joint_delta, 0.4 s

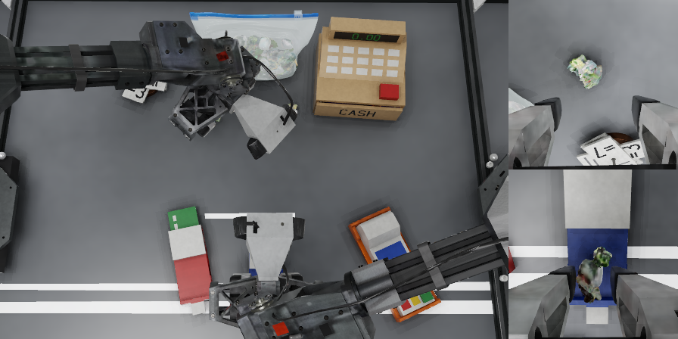R joints 19 32 -4 -13 68 115, -114 -25 58, 23 2 -97, 1 -100 -2, 25. L joints 18 29 -3 11 72 56, 168 63 65, 13 19 -97, -75 67 3, 53. Camera -158 -16 826, 28 1 -96, 0 -100 -1

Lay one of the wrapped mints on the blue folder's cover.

R505509500499503498475 L493513489517492480499
